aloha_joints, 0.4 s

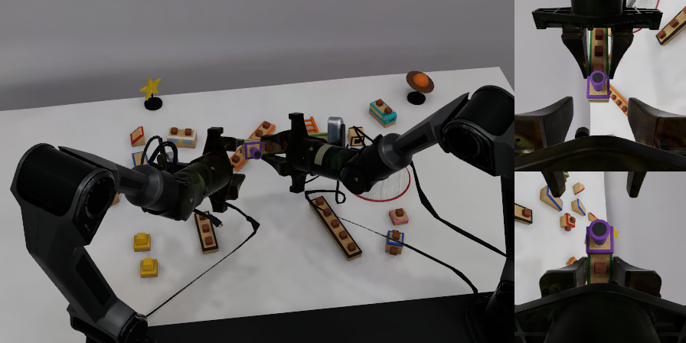R joints 41 113 -50 5 -35 108, 360 34 188, 68 62 -39, 52 -3 85, 31. L joints -37 85 -26 -7 -26 -99, 306 102 219, 74 -50 -45, -51 2 -86, 57. Camera -489 151 1047, 68 -7 -73, -11 -99 0
[-0.646, 1.488, -0.450, -0.129, -0.448, -1.736, 0.58, 0.714, 1.970, -0.867, 0.085, -0.615, 1.890, 0.31]

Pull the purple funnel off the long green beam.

[-0.656, 1.551, -0.478, -0.117, -0.501, -1.771, 0.56, 0.714, 1.970, -0.867, 0.084, -0.615, 1.890, 0.00]
